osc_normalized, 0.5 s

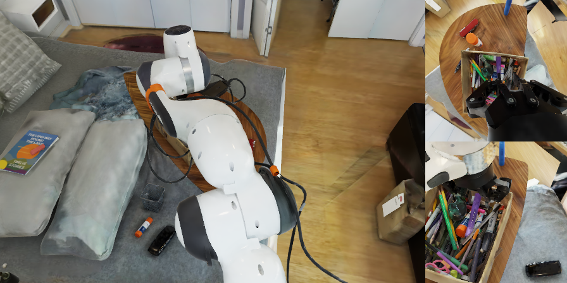R 668 73 138, -8 -5 -100, -59 81 1, 35. Camera -9 102 949, 59 -9 -80, -14 -99 0

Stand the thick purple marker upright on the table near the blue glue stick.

[0.089, -0.008, -0.112, 0.000, 0.000, 0.000, 0.18]
